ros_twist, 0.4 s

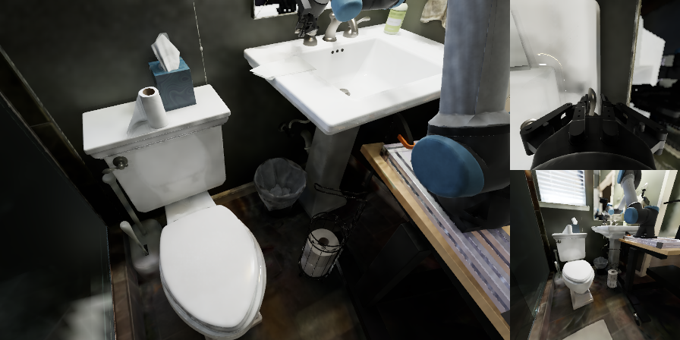R 222 -745 953, 14 -55 -82, 21 -80 57, 24. Camera 565 273 1275, -11 -68 -72, -99 16 0

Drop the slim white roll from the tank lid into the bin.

twist: {linear: {x: -0.012, y: 0.032, z: 0.039}, angular: {x: -0.01, y: 0.00, z: 0.12}}
gripper: {position: 0.024}
